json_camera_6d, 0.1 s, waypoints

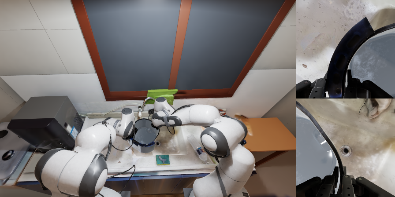R 85 263 1127, -1 73 68, 93 -24 27, 11. L -145 328 1041, -3 71 70, 77 -43 47, 33. Camera 1134, 0 -70 -72
{"right": {"position": [0.085, 0.263, 1.127], "rotation": [-0.365, -0.634, 0.681, 0.931, -0.243, 0.272], "gripper": 0.011}, "left": {"position": [-0.145, 0.328, 1.041], "rotation": [-0.632, -0.558, 0.538, 0.774, -0.426, 0.468], "gripper": 0.033}}

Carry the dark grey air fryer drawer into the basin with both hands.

{"right": {"position": [0.105, 0.243, 1.140], "rotation": [-0.482, -0.625, 0.614, 0.876, -0.335, 0.347], "gripper": 0.000}, "left": {"position": [-0.111, 0.333, 1.036], "rotation": [-0.745, -0.479, 0.465, 0.667, -0.516, 0.537], "gripper": 0.000}}
